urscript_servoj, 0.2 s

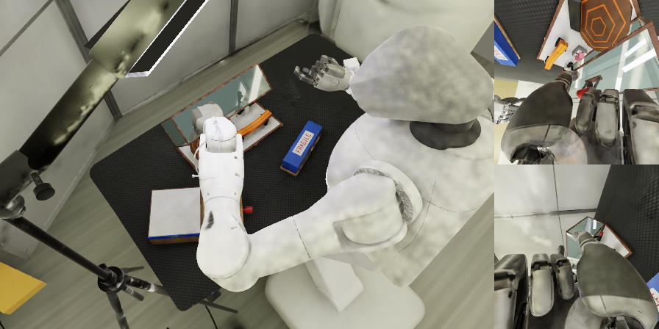R joints 6 -31 79 110 135 -31 1, 496 -143 233, 99 7 -11, -1 -78 -62, 34, tips -42 -76 200, -38 -116 199, -18 -77 99, 1 -78 93, 19 -85 82. L joints 58 -62 27 102 -113 11 -17, 538 201 190, 36 -21 -91, 93 0 37, 28, tips -47 79 196, -45 116 197, -21 74 101, -1 77 95, 18 83 84. Camera -48 557 1043, 40 -33 -86, -64 -76 0
servoj([0.1067, -0.5346, 1.3843, 1.9230, 2.3579, -0.5432, 0.0139]) # right
rq_move(163) # right
set_thumb([-0.042, -0.076, 0.200]) # right
set_index([-0.038, -0.116, 0.199]) # right
set_middle([-0.018, -0.077, 0.099]) # right
set_ring([0.001, -0.078, 0.093]) # right
set_little([0.019, -0.085, 0.082]) # right
servoj([1.0060, -1.0781, 0.4630, 1.7825, -1.9707, 0.1864, -0.2927]) # left
rq_move(180) # left
set_thumb([-0.047, 0.079, 0.196]) # left
set_index([-0.045, 0.116, 0.197]) # left
set_middle([-0.021, 0.074, 0.101]) # left
set_ring([-0.001, 0.077, 0.095]) # left
set_little([0.018, 0.083, 0.084]) # left

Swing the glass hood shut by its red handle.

rq_move(159) # right
set_thumb([-0.042, -0.076, 0.199]) # right
set_index([-0.038, -0.115, 0.199]) # right
servoj([0.9756, -1.1091, 0.4516, 1.8264, -1.9892, 0.1548, -0.3191]) # left
rq_move(175) # left
set_thumb([-0.046, 0.080, 0.196]) # left
